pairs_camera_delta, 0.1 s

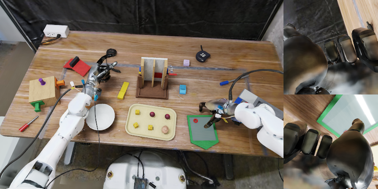R 307 117 939, -26 64 73, 1 75 -66, 79, tips -6 -114 247, -7 -208 248, 13 -139 144, 30 -147 139, 45 -146 122. L -134 -158 962, 89 -45 8, -30 -44 84, 95, tips -53 107 239, -57 218 239, -17 145 149, 0 151 138, 18 158 128. Camera 900, 0 -52 -86

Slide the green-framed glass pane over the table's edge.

R: position x=-2 y=+3 z=+5 rotation rx=+0.0 ry=-0.2 rz=+0.0 grip=-1 index index_x=+0 index_y=+0 index_z=+0
